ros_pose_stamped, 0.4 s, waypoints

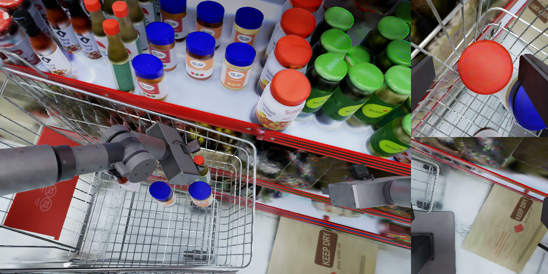R 372 -419 -58, 29 0 -96, -1 -100 0, 80. L 524 -89 -158, 13 -53 -84, -95 -32 6, 52. Camera 255 -39 562, 42 -11 -90, -13 -99 6
right_pose: {position: {x: 0.3725, y: -0.4195, z: -0.0581}, orientation: {x: 0.989, y: -0.004, z: 0.146, w: 0.002}}
right_gripper: {position: 0.0800}
left_pose: {position: {x: 0.5243, y: -0.0889, z: -0.1584}, orientation: {x: 0.783, y: -0.553, z: 0.215, w: 0.190}}
left_gripper: {position: 0.0519}

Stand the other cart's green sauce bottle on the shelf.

right_pose: {position: {x: 0.3715, y: -0.4175, z: -0.0591}, orientation: {x: 0.989, y: -0.003, z: 0.145, w: 0.002}}
left_pose: {position: {x: 0.5218, y: -0.0943, z: -0.1662}, orientation: {x: 0.783, y: -0.555, z: 0.210, w: 0.187}}
left_gripper: {position: 0.0325}
